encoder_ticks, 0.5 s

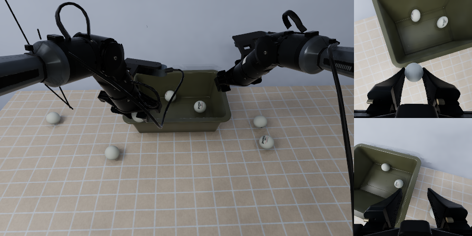R joints 18 121 -95 1 33 0, 520 -121 131, 56 18 -81, 32 -95 1, 65. L joints -21 105 -81 -1 50 -6, 396 129 133, 32 -11 -94, -29 -96 1, 39. Camera 15 23 519, 69 2 -72, 0 -100 -2
2254,3421,969,2060,2421,2045,65,1812,3242,1130,2039,2620,1983,39

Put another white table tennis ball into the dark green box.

2181,3381,1038,2066,2478,2037,66,1788,3447,842,2085,2719,1851,34
